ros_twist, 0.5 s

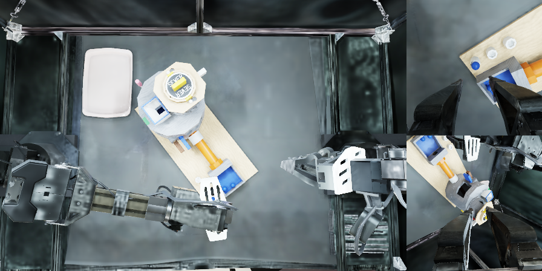R 3 -164 352, 1 68 -73, -18 72 67, 18. L -105 -40 81, 0 -1 -100, 99 14 0, 37. Camera 7 6 846, 10 -2 -99, 0 -100 2

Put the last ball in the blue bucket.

right_twist: {linear: {x: 0.000, y: 0.000, z: 0.000}, angular: {x: 0.00, y: 0.00, z: 0.00}}
right_gripper: {position: 0.018}
left_twist: {linear: {x: 0.000, y: 0.000, z: 0.000}, angular: {x: 0.00, y: 0.00, z: 0.00}}
left_gripper: {position: 0.038}
